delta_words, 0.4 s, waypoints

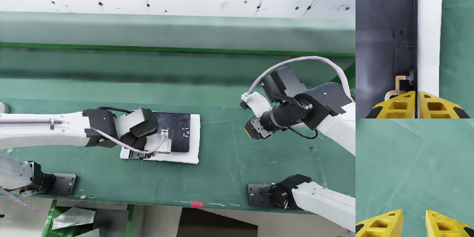R 241 520 203, -10 98 17, 84 0 54, 21. L -92 596 151, 39 92 -3, -6 -1 -100, 2. Camera 653, -1 91 41, 100 1 0

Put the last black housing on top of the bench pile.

R right 0 tipaway 0 open 1 L right 5 down 15 near 7 cw 3 tipright 1 close 2
